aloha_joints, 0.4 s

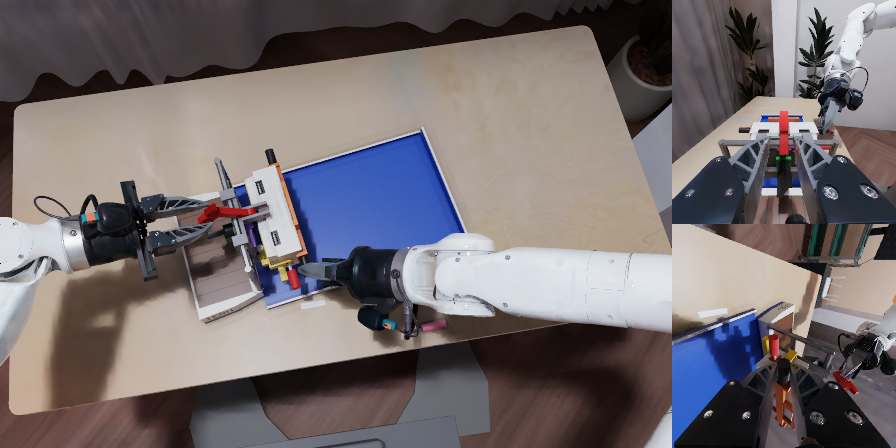R joints 1 -41 -38 -112 -34 -2 -2, 389 26 152, 28 79 -54, -10 59 80, 14. L joints 18 -28 8 -72 -74 -20 -64, 464 172 220, 17 -95 -26, -98 -18 0, 25. Camera 172 15 999, 31 -4 -95, -14 -99 0
[0.319, -0.488, 0.143, -1.262, -1.293, -0.351, -1.109, 0.28, 0.018, -0.713, -0.656, -1.955, -0.597, -0.042, -0.037, 0.17]

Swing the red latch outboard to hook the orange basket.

[0.322, -0.495, 0.144, -1.263, -1.291, -0.354, -1.105, 0.07, 0.018, -0.714, -0.656, -1.955, -0.597, -0.042, -0.036, 0.00]
